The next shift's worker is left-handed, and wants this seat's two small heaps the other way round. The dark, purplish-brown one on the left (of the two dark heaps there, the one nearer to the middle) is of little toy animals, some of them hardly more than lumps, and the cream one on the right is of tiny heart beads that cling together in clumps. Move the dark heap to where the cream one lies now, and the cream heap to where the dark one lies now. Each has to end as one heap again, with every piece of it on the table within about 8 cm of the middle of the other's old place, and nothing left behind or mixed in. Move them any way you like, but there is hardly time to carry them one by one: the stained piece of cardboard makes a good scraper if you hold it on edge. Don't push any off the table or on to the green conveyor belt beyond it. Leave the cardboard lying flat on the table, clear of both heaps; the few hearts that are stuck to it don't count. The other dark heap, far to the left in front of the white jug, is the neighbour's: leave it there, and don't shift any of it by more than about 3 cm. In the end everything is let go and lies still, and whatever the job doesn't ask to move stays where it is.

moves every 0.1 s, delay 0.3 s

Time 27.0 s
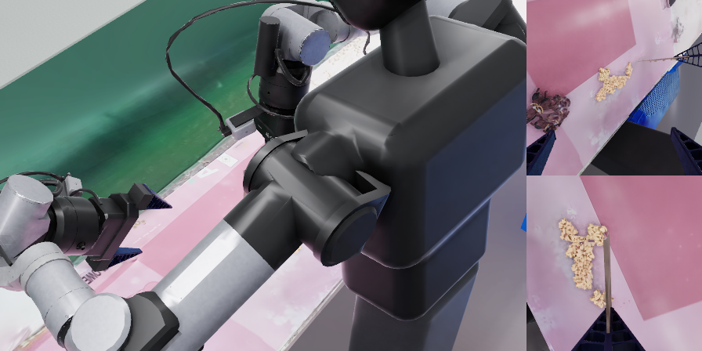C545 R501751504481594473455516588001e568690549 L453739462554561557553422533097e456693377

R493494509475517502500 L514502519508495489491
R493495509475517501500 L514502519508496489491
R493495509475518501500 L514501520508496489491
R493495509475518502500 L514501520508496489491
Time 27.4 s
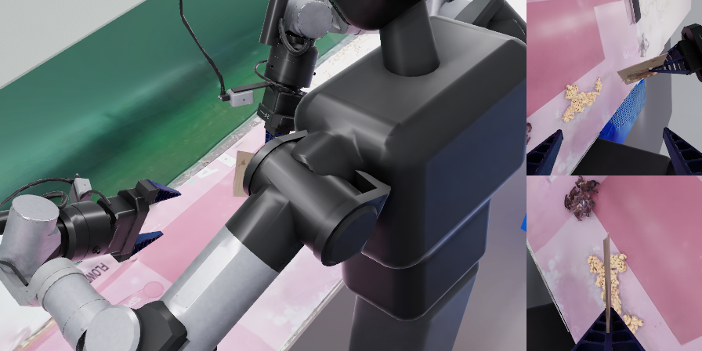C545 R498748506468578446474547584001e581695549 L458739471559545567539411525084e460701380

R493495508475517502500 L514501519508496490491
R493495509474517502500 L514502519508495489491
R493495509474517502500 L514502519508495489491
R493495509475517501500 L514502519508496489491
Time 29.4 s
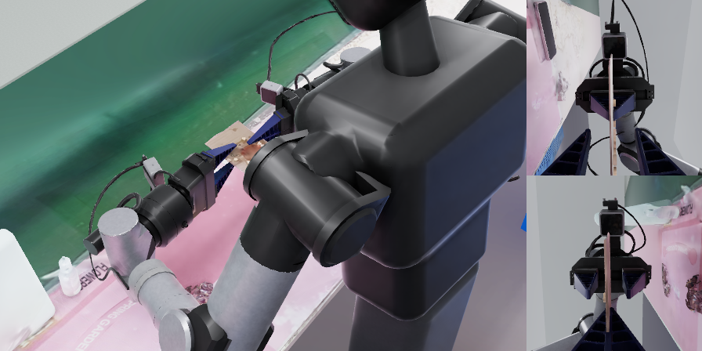C545 R490740514418500442500600500001e598720526 L484740508556500583500400500039e479725400

L503500503500500500475
L501500501500500500495
L501499501
hold
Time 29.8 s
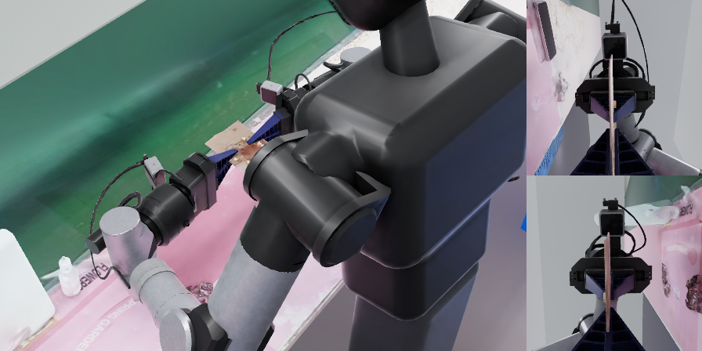C545 R490740514418500442500600500001e598720526 L485740509556500583500400501003e479725400

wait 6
R501501499500500500540
R501501499500500500540
R500500500500500500540
R500499500500500500540
R500500500500500500540
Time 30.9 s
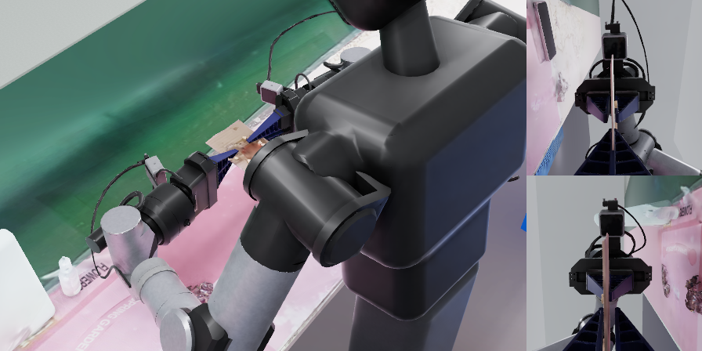C545 R490740515418500442500600500021e598720526 L485740509556500583500400501001e479725400

R500500500500500500540
R501500500500500500529
R501500500500500500515
hold
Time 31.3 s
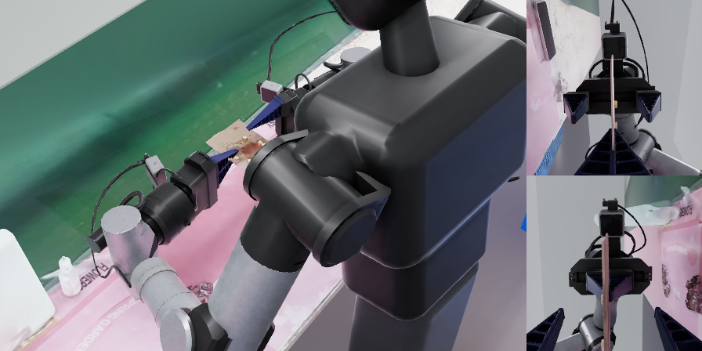C545 R490740514418500443500600500089e598720526 L485740509556500583500400500001e479725400

hold
hold
hold
R520498516502500497500
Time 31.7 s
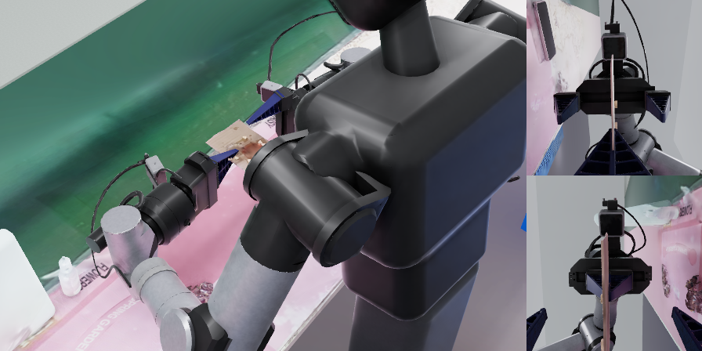C545 R490740514418500443500600500103e601718527 L485740509556500583500400501001e479725399

R540497533505500495500
R547494544510501492500 L496503480489496504500
R545492543513501489500 L492506460478492508500
R544489544516501486500 L495506450474491510500
R544488544518500483500e529459519 L497504453474491509500
R543487545520500483500e524457516 L497504455475491509500
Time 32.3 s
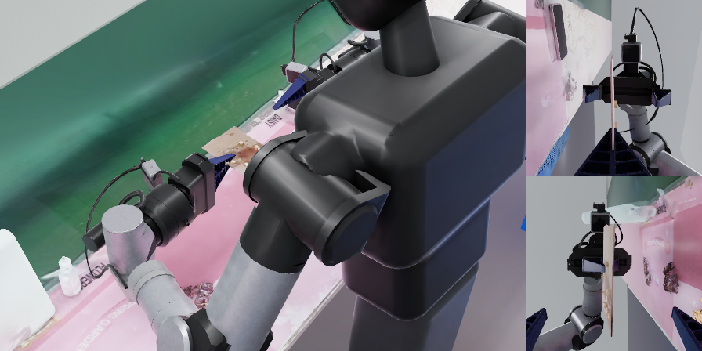C545 R506738527419513443510599510103e609711532 L483741504552512584503401513001e478722393

R542485546520501484500 L497504457475492510500
R543487546519501483500 L497505459474492510500
R544487546519500483500 L496506461474492509500
R544487546519500483500 L496508462474492509500
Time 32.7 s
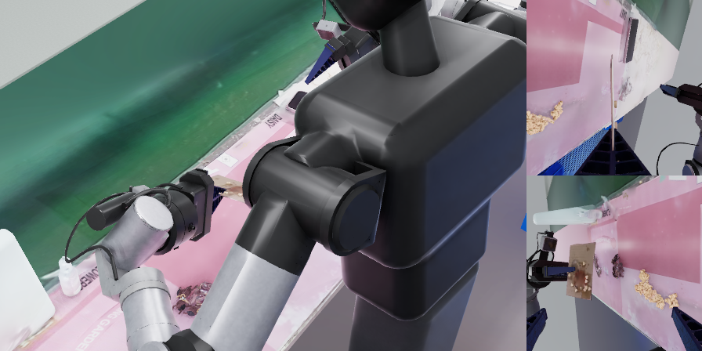C545 R524734545426546451533588534103e621693539 L479744485536551578510415551001e472705370

R543487546519501483500 L495509464474492510500
R525492528511501490500e503482501 L495509467474492510500e478493520
R507497509503501497500e500500500 L496511467474492509500
L495512469474492509500
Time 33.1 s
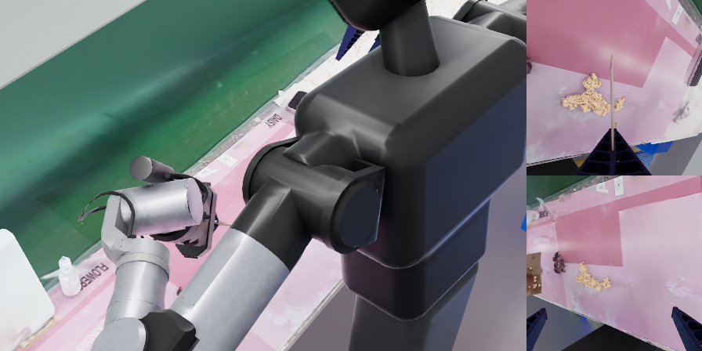C545 R543729564441574468553565555103e627675543 L476748469517581555510443581001e463690365

R499499501 L494514470474492509500
L493516472474492508500
L492519472474492508500
L493523477478493507500e490507540
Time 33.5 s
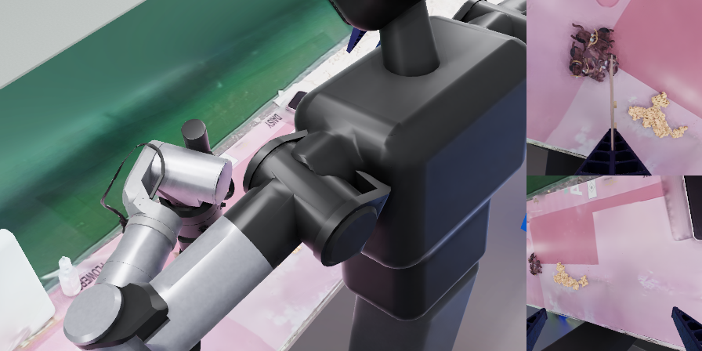C545 R547728568446580473557558558103e627671544 L473753454499598520502480598001e454690377

L494527482481494506500e489498533
L494525489488496504500
L497522496494499502500
L499517498497499501500
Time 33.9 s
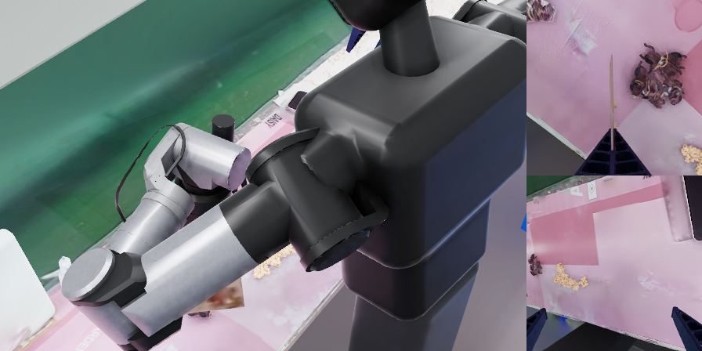C545 R547728568446580473557558558103e627671544 L470763443487598483489516598001e450696395

L500514498e494492508
L499510498498499500500e491486509
L497506498
L499504499
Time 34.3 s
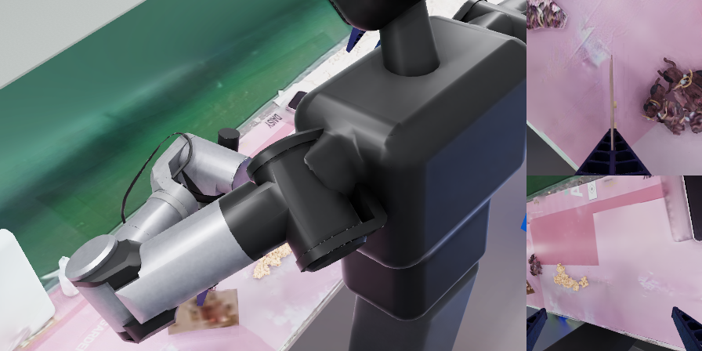C545 R547728568446580473557558558103e627671544 L470770442485596478487520597001e449697400

hold
hold
hold
L500502500
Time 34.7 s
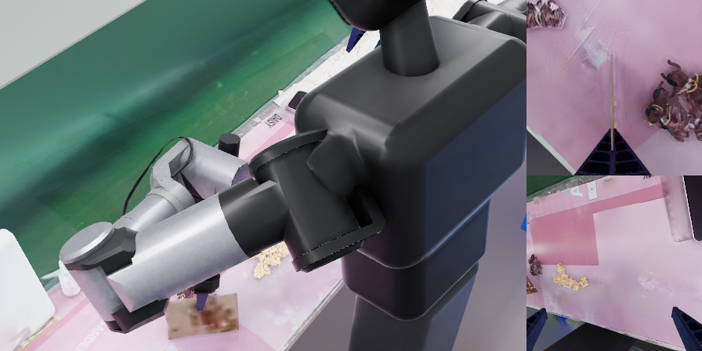C545 R547728568446580473557558558103e627671544 L469772441485596476487522597001e448694401

L500504500
L500505500
L501505500e493488508
L501505500e491484509
L498504500
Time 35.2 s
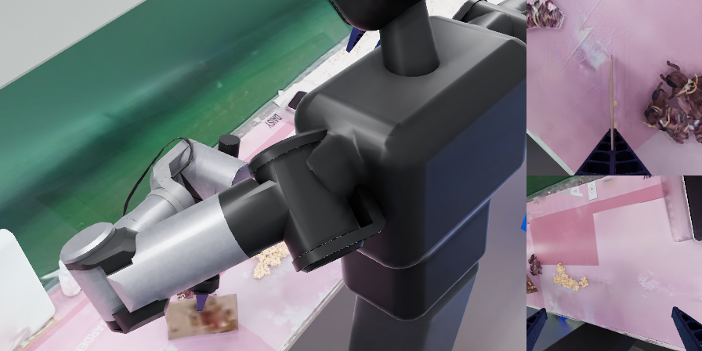C545 R547728568446580473557558558103e627671544 L469773442485596476487522597001e447694402

L500500500
hold
hold
hold
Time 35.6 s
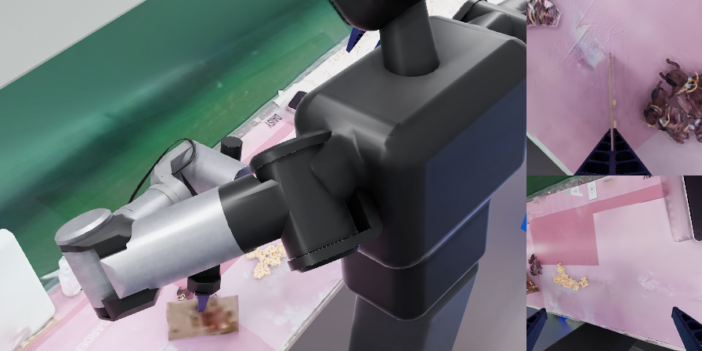C545 R547728568446580473557558558103e627671544 L470773442485596476487522597001e446691404

L498499509501500500499
L496498517
L495498525503500501500
L495498525504500501499e496492518
L493498534505500501499e496491523
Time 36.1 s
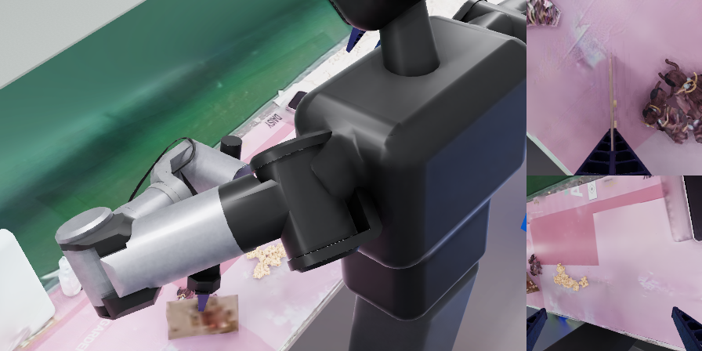C545 R547728568446580473557558558103e627671544 L469773443485596476487522597001e446690405

L491498541505500501499
L493499546506500501499
L493499547506500501499
L492499547506500501499
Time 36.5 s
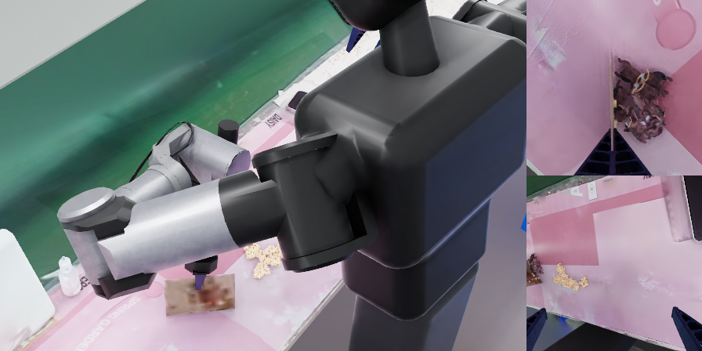C545 R547728568446580473557558558103e627671544 L467773456484597482487516598001e445689413

L491498546506499501500e504496527
L491498547506499501500e505496527
L491499545506500502500
L494499534504500501500
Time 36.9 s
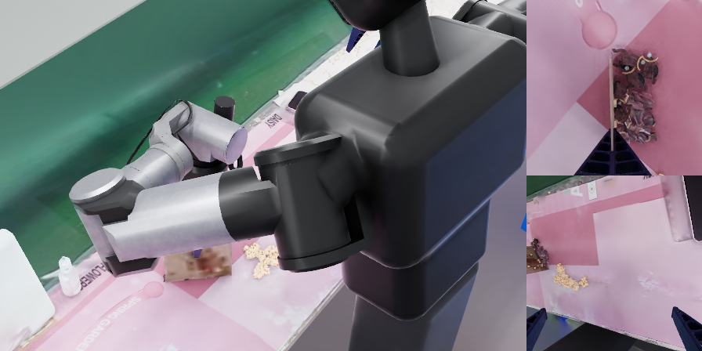C545 R547728568446580473557558558103e627671544 L465773474484598490487508599001e447690424

L495498524503499501500
L498497508
L500495497
L501481491
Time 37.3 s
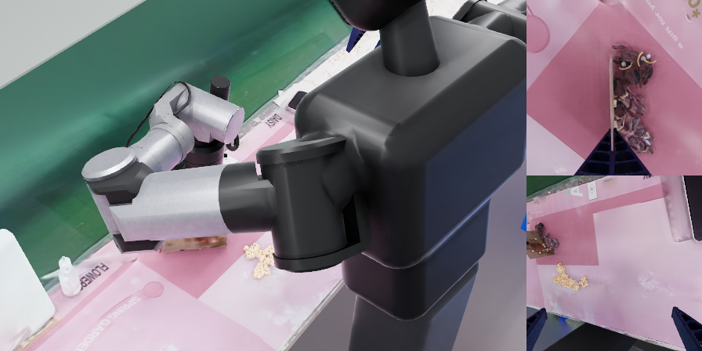C545 R547728568446580473557558558103e627671544 L463773490482598497487501599001e449690432

L502469490
L510464487501513500500
L518467481501526500500
L523469477500531499500
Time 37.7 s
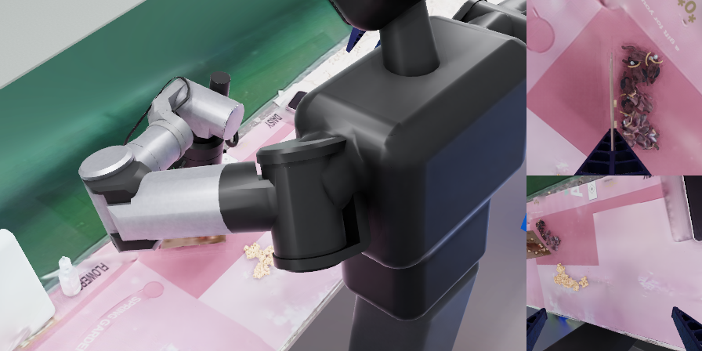C545 R547728568446580473557558558103e627671544 L463768488482598497486501599001e448688431

L522469477500531500500e490472484
L513481487501517500500e494480491
L505493495501505500500
L501499499
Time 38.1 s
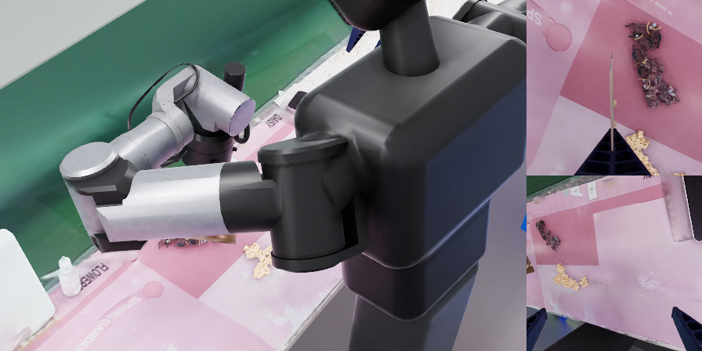C545 R547728568446580473557558558103e627671544 L469755480483598503521501598001e444680425

hold
hold
hold
L520504514501505499500
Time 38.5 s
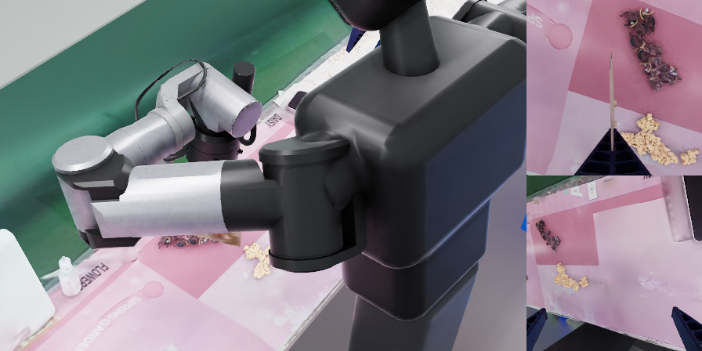C545 R547728568446580473557558558103e627671544 L471752478483598506530500595001e443677424

L540508529502509499500
L548510535503511499500
L546510535503510499500
L546510535503510499500
L546510535504510499500
L544510534503510499500
